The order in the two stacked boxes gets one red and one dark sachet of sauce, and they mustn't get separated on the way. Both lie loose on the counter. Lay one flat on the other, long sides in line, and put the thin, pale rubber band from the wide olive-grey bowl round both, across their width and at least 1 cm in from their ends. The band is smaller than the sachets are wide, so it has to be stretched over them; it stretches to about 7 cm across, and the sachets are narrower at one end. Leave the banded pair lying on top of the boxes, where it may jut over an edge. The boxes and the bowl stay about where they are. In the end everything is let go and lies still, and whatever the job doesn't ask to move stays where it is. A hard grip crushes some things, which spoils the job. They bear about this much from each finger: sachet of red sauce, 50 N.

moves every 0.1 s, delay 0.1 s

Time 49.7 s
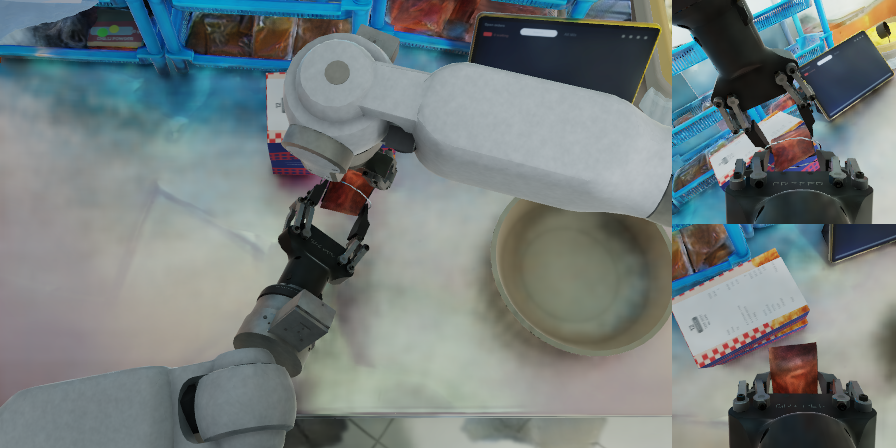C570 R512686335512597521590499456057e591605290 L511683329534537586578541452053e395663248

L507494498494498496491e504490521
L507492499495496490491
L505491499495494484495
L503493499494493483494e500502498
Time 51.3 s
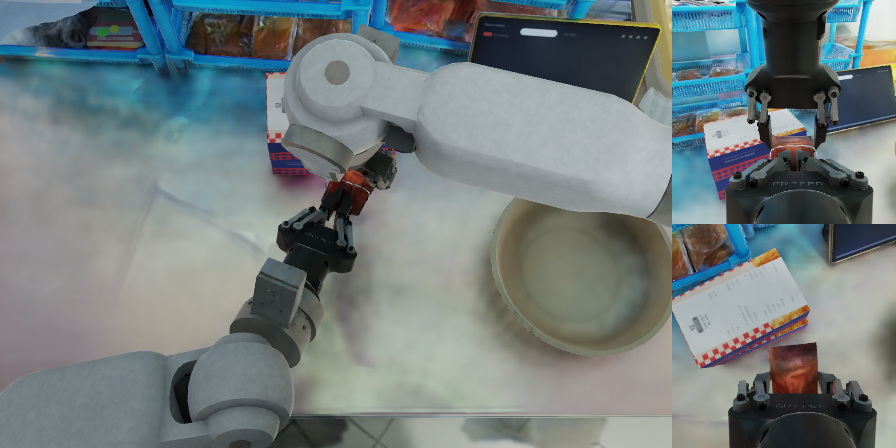C570 R511686335511597521590499456057e591605290 L510680329534541585593500463007e394662249

L499498494
L498498494
L497498493
L497498492
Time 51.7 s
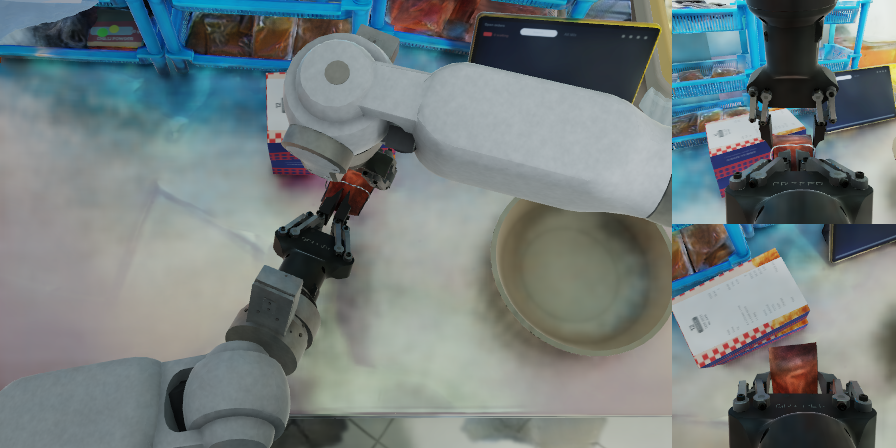C570 R511686335511597521590499456057e591605290 L509679327534541585593500462007e393661249

L498498494
L498498494
L498497493
L498497492
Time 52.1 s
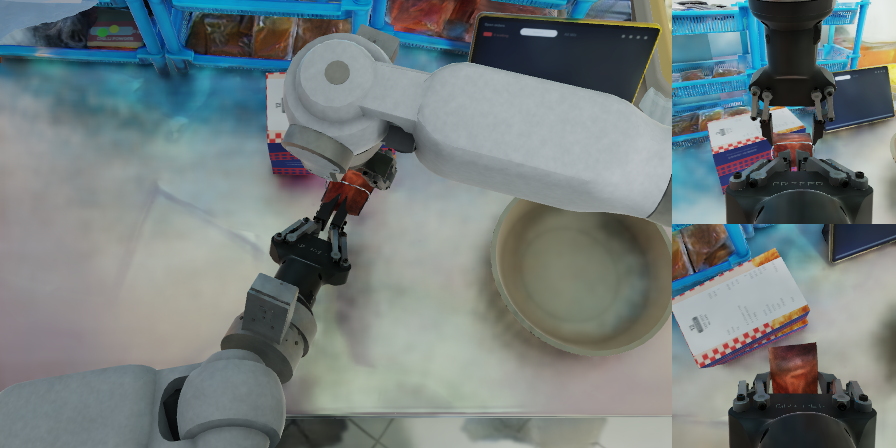C570 R511686335511597521590499456057e591605290 L508678325534541585593500463007e392661248

L498497492
L497498493
L498499495
L499499497
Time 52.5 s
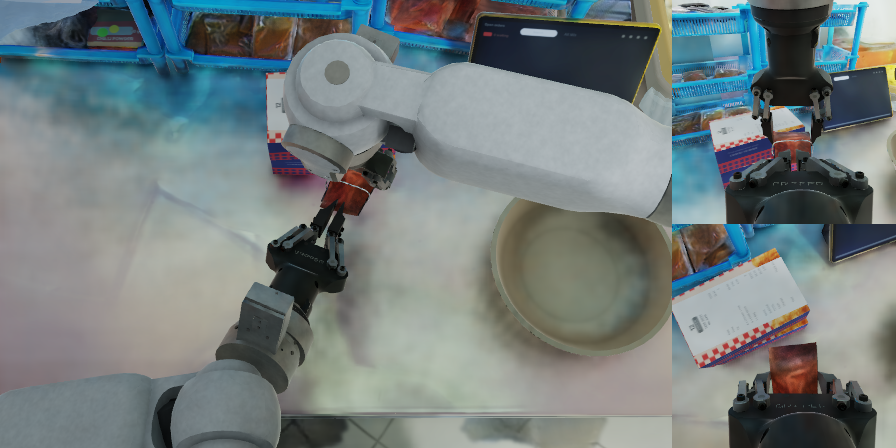C570 R512686335511597521590499456057e591605290 L507678323534541585593500462007e391660247

hold
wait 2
R496497514502495500490 L492497492504502499500
R492494529505491499490 L484494484508504497500
R493494529505493499490 L486497484506504497500
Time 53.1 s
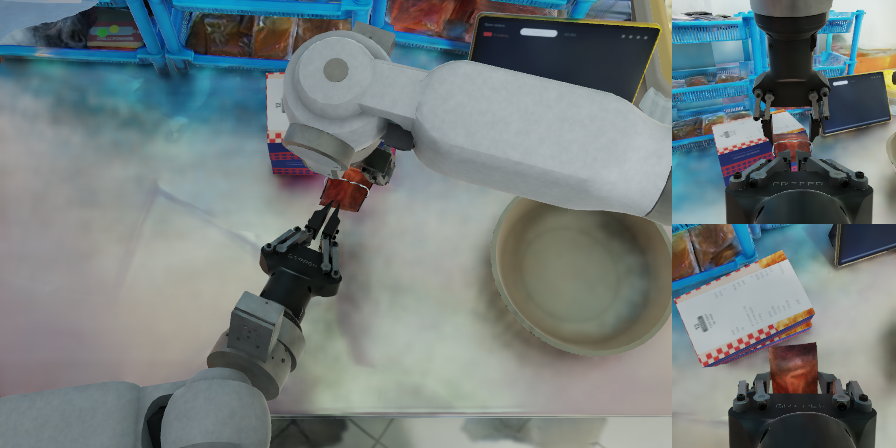C570 R510685340510596524593499463057e590604290 L504676320537535586592501460007e385655243

R493496528505491499490e492487503 L482498486504506498519
R492497534506488499490e493487502 L473497488504508498519
R496497529505491499490 L474499491503505499514
R496499526505492499490 L475499492503505499529e476462471
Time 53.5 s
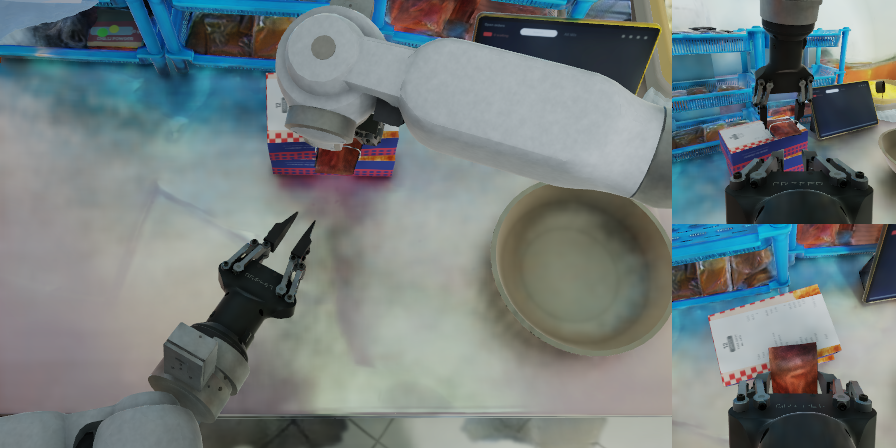C570 R507683351507594532597500476057e587601292 L494675316545529585588500453025e371640232

R493500530506489499490 L471499491503508498526
R494500528505490499490 L467501495503506499517
R497501523504493499490 L471502497503505500529
R497502518504494499490 L475502496502505500526
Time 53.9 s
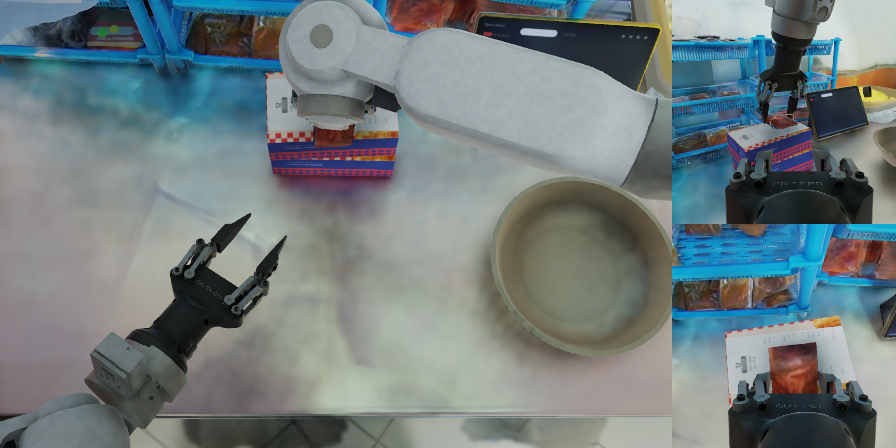C570 R504684361504592539600500491057e586601292 L484674313555523580583500444057e363623222

R497503514503495500490 L477503497501504500518
R498503511502495500490 L482502497501503499505
R500503509502496499490 L485502498501502500500
R501502507 L489503499
